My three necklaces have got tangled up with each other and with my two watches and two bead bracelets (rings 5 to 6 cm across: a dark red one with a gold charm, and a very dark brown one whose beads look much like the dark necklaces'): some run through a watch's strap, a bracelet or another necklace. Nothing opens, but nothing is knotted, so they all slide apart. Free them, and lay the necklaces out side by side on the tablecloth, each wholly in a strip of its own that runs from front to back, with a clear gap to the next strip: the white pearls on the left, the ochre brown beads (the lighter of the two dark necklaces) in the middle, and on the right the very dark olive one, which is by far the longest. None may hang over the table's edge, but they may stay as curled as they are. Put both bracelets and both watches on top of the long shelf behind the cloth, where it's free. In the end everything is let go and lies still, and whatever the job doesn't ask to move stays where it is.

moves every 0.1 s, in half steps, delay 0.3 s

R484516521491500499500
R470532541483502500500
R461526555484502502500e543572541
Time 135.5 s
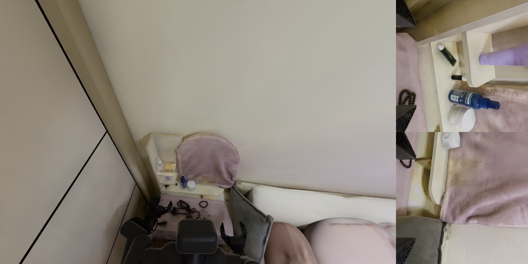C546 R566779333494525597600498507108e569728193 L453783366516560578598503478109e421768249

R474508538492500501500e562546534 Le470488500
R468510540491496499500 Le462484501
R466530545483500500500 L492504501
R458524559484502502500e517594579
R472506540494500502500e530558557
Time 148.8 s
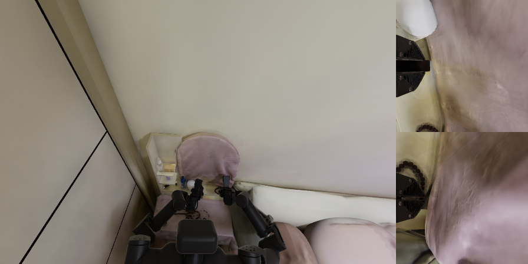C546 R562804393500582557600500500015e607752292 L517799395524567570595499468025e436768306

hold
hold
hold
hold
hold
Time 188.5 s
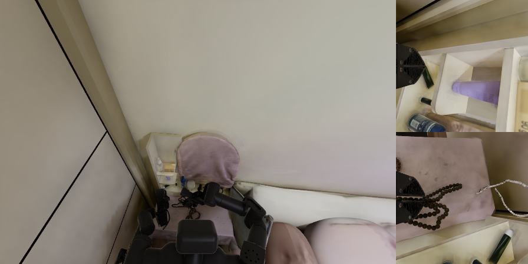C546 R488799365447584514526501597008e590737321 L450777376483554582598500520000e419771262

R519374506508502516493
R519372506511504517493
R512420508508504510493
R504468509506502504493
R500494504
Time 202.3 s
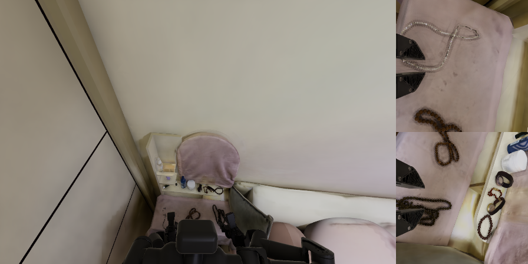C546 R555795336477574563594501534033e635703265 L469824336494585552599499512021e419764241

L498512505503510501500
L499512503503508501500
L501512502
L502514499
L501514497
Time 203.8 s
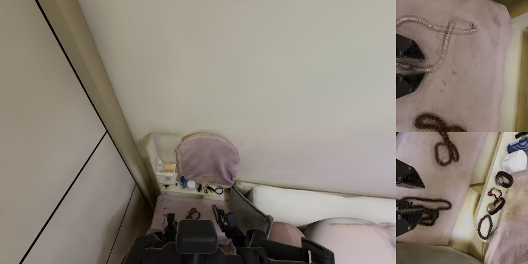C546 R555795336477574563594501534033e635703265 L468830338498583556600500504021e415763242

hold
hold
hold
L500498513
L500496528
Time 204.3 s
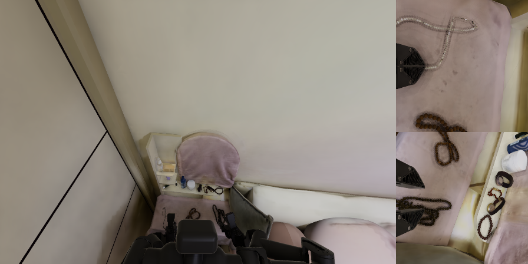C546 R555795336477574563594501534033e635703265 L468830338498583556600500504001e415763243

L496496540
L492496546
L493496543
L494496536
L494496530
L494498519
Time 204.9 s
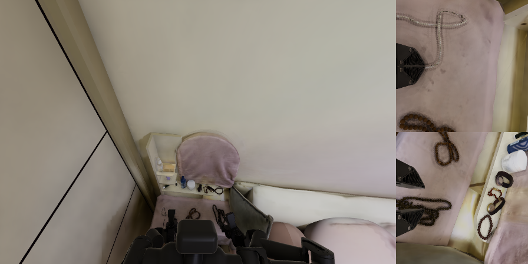C546 R555795336477574563594501534033e635703265 L469829345499583555600499503001e417766247

L496498517
L497498516
L496498517
L496498517
L496498517
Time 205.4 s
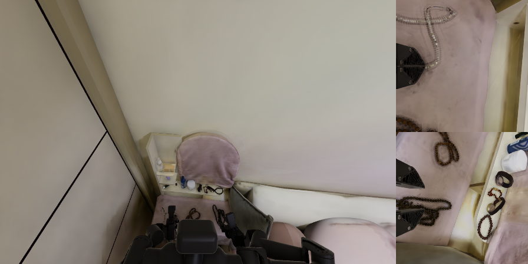C546 R555795336477574563594501534033e635703265 L469829350499583556600499504001e418768252

L495498515
L495498508
L495498504
L497498503
L497498503
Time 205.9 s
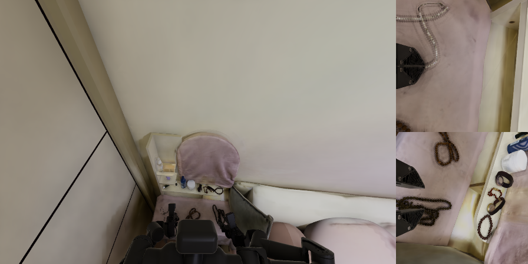C546 R555795336477574563594501534033e635703265 L468829353499583556600499504001e419769254

hold
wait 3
L500500500500500500520
L500500500500500500520
L500500500500500500516
L500500500500500500506
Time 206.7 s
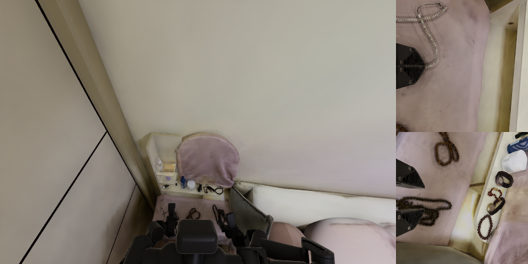C546 R555795336477574563594501534033e635703265 L468829354498583556600500504002e419769255

hold
hold
hold
hold
L499470498
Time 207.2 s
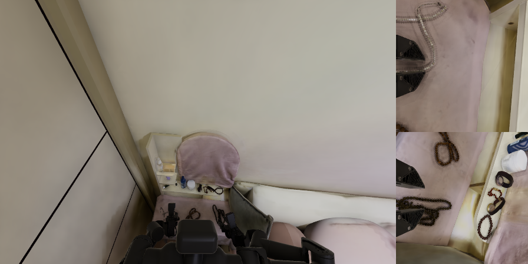C546 R555795336477574563594501534033e635703265 L468829354498583556600500504019e419769255

L500440496
L492426495506496500500
L481430490511494500500
L465440475520488503500
L451444467527480505500
L453452454525480504500e475440400
L455454453525482504500
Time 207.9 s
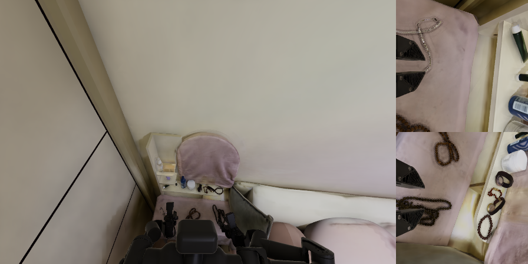C546 R555795336477574563594501534033e635703265 L464815352495580560600501508019e418767250

L453454454527482503500
L456456450525482504500
L478480463511490502500
L502500482
L504500499
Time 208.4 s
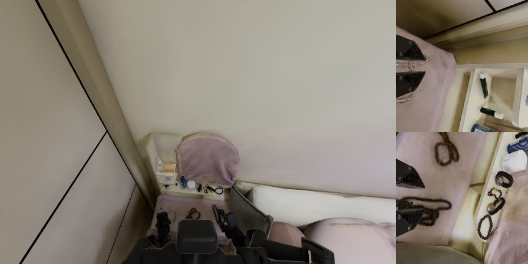C546 R555795336477574563594501534033e635703265 L450800344477560577596501527019e412754230

hold
hold
hold
hold
hold
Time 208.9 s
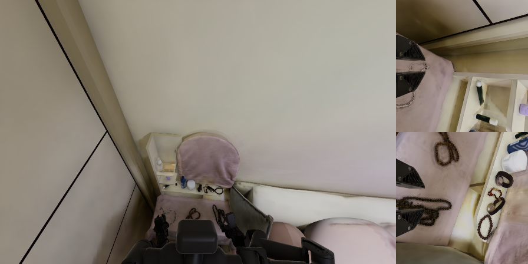C546 R555795336477574563594501534033e635703265 L448799341475558578595501530019e411749225

hold
hold
hold
hold
hold
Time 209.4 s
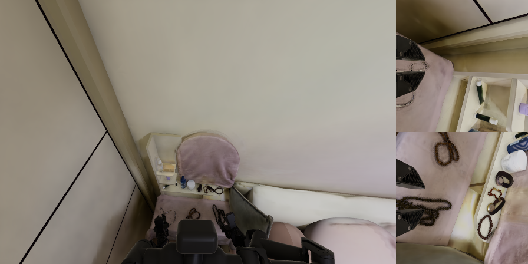C546 R555795336477574563594501534033e635703265 L448799341475558578595500530019e411749225

hold
hold
hold
hold
hold
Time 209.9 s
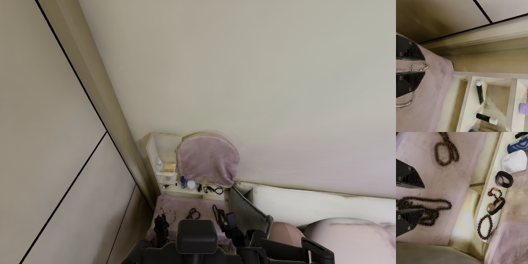C546 R555795336477574563594501534033e635703265 L448799341475558578595500530019e411749225

done
